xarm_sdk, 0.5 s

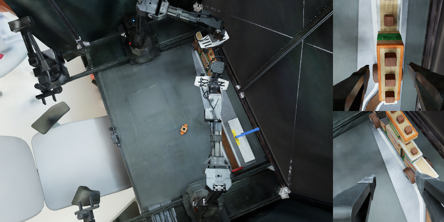R 237 102 243, 31 67 -68, 87 -49 -9, 46. L 319 237 165, -1 -1 -100, 100 1 -1, 46. Camera -107 -197 1349, 8 18 -98, 93 -37 1
right.set_servo_cartesian([237.0, 102.4, 242.6, -172.4, -46.9, 55.1])
right.set_gripper_position(623)
left.set_servo_cartesian([318.6, 236.7, 164.9, -179.3, 0.5, 90.6])
left.set_gripper_position(629)

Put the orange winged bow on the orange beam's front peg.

right.set_servo_cartesian([134.7, 18.1, 146.9, -169.7, -18.2, 44.4])
right.set_gripper_position(637)
left.set_servo_cartesian([306.9, 258.7, 221.2, -182.2, 2.3, 90.4])
left.set_gripper_position(639)
